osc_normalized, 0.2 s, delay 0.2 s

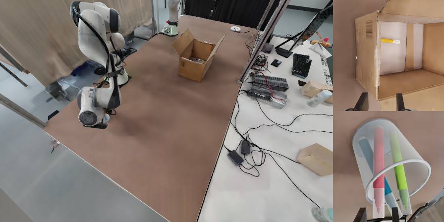R 201 -901 129, -58 43 -69, -79 -49 35, 33. L 525 222 385, 1 -53 -85, 2 -85 53, 34. Camera 846 -1152 849, -29 50 -82, 87 49 -1

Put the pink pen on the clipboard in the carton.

[-0.020, 0.020, -0.023, 0.000, 0.000, 0.000, 0.26, 0.000, 0.000, 0.000, 0.000, 0.000, 0.000, 0.21]
